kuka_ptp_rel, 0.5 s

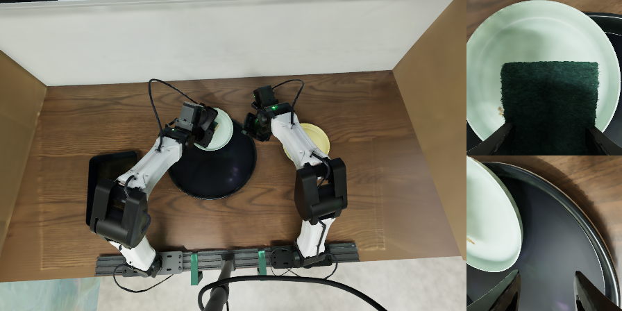R joints 13 117 93 -48 -17 36, 437 -99 102, 20 34 -92, -30 -87 -39, 38. L joints -22 112 79 -24 4 11, 453 60 103, 49 -26 -84, -54 -84 -6, 42. Camera 79 -29 872, 33 -1 -94, -5 -100 -1

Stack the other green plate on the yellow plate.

R: PTP_REL {A1 5.06, A2 5.46, A3 3.96, A4 3.32, A5 1.82, A6 3.68}
R: GRIP(39.0)
L: GRIP(0.0)
